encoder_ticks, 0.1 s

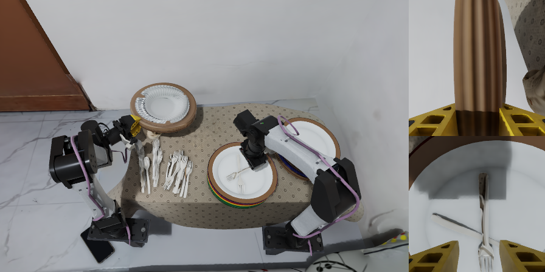R joints 35 93 73 -67 4 95, 248 -150 126, 8 -3 -100, -86 -50 -5, 34. L joints 20 104 30 63 66 99, 381 288 138, 69 -72 -8, -7 4 -100, 29. Camera -159 19 965, 51 1 -86, 5 -100 2
2446,3105,2876,1284,2093,3126,34,2272,3234,2393,2761,2794,3176,29

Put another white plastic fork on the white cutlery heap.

2458,3128,2900,1253,2085,3122,34,2272,3234,2393,2761,2794,3176,0
